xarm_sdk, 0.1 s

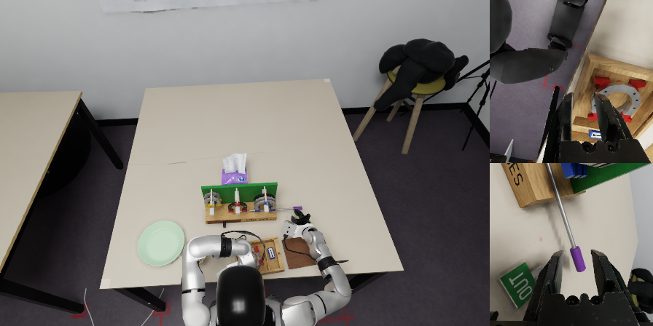R 389 -222 71, 85 21 -48, 52 -29 80, 29. L 167 -9 65, 1 0 -100, 94 35 1, 23. Camera -88 2 1150, 57 -3 -82, -7 -100 -1
right.set_servo_cartesian([388.6, -222.4, 71.2, 120.8, -21.1, 92.0])
right.set_gripper_position(306)
left.set_servo_cartesian([167.1, -8.7, 65.4, 179.6, 0.3, 110.5])
left.set_gripper_position(235)

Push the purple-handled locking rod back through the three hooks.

right.set_servo_cartesian([394.5, -247.2, 60.2, 124.4, -4.6, 89.2])
right.set_gripper_position(309)
left.set_servo_cartesian([167.8, -9.2, 65.7, 179.8, 0.4, 111.5])
left.set_gripper_position(237)
